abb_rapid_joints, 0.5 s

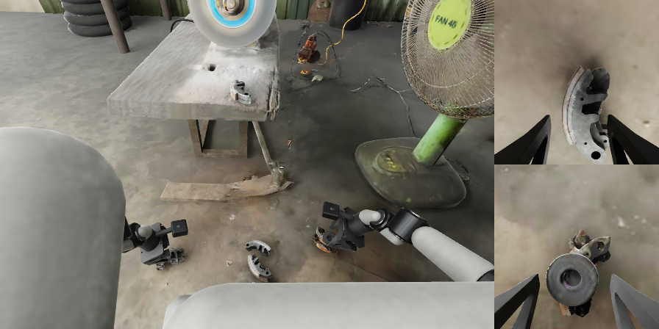R joints 8 48 -17 -105 -14 19 -54, 426 -205 83, 13 45 -88, 95 -30 -1, 61. L joints -24 53 -60 -73 6 9 -32, 393 305 46, 9 -25 -96, -94 -33 -1, 48. Torso joints 43. Base. Camera 64 61 775, 69 -1 -72, -1 -100 0
T_ROB_R: MoveAbsJ [7.8,48.4,-17.2,-105.0,-14.5,19.1,-54.4], vmax, fine, tool0;
T_ROB_R: g_MoveTo 61.4;
T_ROB_L: MoveAbsJ [-23.9,53.4,-60.0,-73.4,5.9,9.0,-32.4], vmax, fine, tool0;
T_ROB_L: g_MoveTo 48.0;
Set_torso [43.2];
Set_base [0.0,0.0,0.0];

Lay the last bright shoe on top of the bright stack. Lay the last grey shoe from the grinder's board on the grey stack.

T_ROB_R: MoveAbsJ [5.5,48.1,-23.3,-113.0,-18.0,32.6,-54.1], vmax, fine, tool0;
T_ROB_R: g_MoveTo 62.5;
T_ROB_L: MoveAbsJ [-36.7,65.9,-70.6,-94.4,7.7,16.5,-34.8], vmax, fine, tool0;
T_ROB_L: g_MoveTo 49.1;
Set_base [0.0,0.0,-0.1];
